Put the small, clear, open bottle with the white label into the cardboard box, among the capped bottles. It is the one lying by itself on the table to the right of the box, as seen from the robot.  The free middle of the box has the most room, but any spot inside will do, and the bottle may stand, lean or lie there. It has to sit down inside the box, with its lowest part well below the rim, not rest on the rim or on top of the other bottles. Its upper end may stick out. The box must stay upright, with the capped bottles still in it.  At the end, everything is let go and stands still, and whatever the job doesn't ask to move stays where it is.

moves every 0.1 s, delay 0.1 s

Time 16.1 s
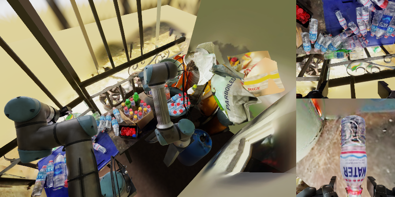C551 R508776497523596515464523409056 L387646336470587538421500439087

R497502500498501496500
R497502500498501497494
R497502500499501498494
R498503500499501499494
R498503500
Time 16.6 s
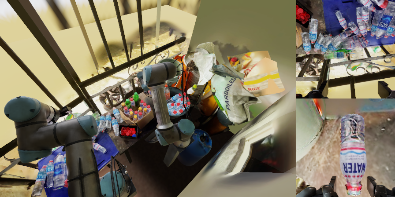C551 R507776498527595514464523410055 L387646336470587538421500439087

R498503500
R497502500
R498502500499500499460
R499502500499500499460
R500502499499500499460
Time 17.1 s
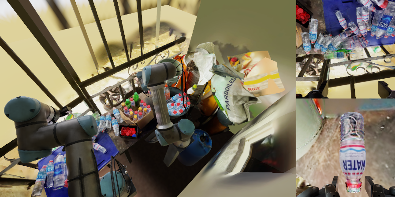C551 R506776498527595514464523410050 L387646336470587538421500439087

R501502499
R501503499500500500460
R501503499500500500470
R501503499500500500470
R501503499500500500470
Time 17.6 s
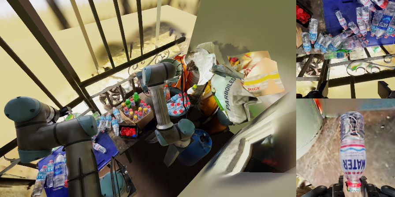C551 R505775498527595514464523410031 L387646336470587538421500439087

R501503498
R501503498
R501503498
R501503498
R501503498
R501502498
R501502499
R501502499
R501502499
R501502499
R501502499
R501502499
R501502499
R501502499
R501502499
R501502499
R501502499
R500497498499499502490
R499483497499495507490
R497462496499490515490
R494437494500485523490
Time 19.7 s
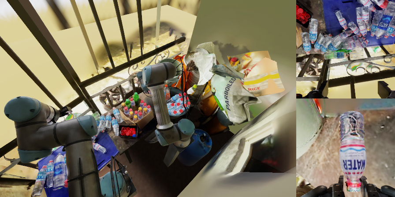C551 R505775498525596514465522409031 L387646336470587538421500439087

R491414493504479529490
R489400489507475533490
R488396485511473532490
R489402484513475529490
R491421486512480522490
